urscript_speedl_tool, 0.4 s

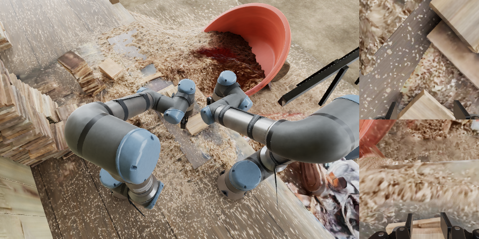R 212 947 558, -4 100 -1, 53 1 -85, 41. L 53 945 506, 3 100 -1, 23 0 97, 78. Camera 984, 2 88 48, 100 -2 0

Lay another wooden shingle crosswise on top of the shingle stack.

speedl(in_tool([-0.009, 0.001, 0.010, 0.00, 0.00, 0.00]), a=5) # right
rq_move(135) # right
speedl(in_tool([0.000, 0.000, 0.009, 0.00, 0.00, -0.01]), a=5) # left
rq_move(57) # left
